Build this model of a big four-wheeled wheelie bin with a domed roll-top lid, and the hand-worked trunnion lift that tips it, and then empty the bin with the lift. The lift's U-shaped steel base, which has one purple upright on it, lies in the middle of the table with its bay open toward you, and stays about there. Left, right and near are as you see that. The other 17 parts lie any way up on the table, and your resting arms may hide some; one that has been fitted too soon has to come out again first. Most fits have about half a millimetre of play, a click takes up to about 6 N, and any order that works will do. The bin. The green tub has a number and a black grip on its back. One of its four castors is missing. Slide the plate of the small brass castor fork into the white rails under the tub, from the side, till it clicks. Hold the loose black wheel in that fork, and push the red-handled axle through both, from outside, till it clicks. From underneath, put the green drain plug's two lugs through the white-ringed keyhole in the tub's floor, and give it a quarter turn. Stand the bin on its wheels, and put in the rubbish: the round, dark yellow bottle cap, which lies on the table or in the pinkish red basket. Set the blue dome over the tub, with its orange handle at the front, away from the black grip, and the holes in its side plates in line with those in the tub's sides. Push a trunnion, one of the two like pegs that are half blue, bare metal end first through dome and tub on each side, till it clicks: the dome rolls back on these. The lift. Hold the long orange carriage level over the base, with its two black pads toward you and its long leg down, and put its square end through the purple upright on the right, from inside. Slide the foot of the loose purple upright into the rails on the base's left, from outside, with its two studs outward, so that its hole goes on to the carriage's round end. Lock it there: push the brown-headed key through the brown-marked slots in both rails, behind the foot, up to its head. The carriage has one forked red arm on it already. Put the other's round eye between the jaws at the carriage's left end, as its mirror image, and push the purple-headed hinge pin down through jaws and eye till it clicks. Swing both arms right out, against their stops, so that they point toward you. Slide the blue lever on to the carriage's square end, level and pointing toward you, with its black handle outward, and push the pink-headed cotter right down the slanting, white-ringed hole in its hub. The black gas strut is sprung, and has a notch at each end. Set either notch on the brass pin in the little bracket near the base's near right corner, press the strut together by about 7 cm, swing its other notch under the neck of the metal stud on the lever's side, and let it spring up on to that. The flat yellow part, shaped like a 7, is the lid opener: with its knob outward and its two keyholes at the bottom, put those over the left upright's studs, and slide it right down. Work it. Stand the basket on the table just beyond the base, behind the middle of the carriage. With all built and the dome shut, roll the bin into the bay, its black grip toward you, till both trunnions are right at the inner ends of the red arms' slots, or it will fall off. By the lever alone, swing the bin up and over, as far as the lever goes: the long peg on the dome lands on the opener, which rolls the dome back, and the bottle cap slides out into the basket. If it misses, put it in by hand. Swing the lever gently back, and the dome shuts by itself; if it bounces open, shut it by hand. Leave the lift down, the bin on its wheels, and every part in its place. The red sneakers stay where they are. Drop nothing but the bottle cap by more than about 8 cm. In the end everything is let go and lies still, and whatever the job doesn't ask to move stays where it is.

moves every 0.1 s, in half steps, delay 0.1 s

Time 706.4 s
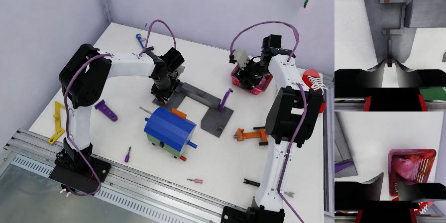C559 R583688400467584543557481580038 L499698386519595526585498447032

R499496503502500499462
R501496502502500499475
R500500494
R499502492
R499500492
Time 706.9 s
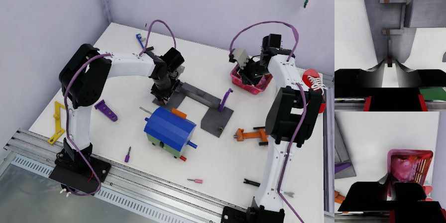C559 R583688402468583546557478579004 L499698386519595526585498447032

R499502492
R501500491
R501502491
R499500492
R498502490
R498502490
R498502490
R498502490
R498502490
R498502490
R498500490
R500500489
R498502490
R498502490
R498500490
R498500490
R498502490
R498502490
R500502489
R498502490
R498502490
R498502490
R498502488
R498502490
R498502490
R498484490 L494484496
R498468490 L489470493499500498500
R487440494 L477442485499496498500
R476414498496498501497 L468414478499492498500
R459402505 L451414474501482502500
R446404499499496498498 L434428474502472506500
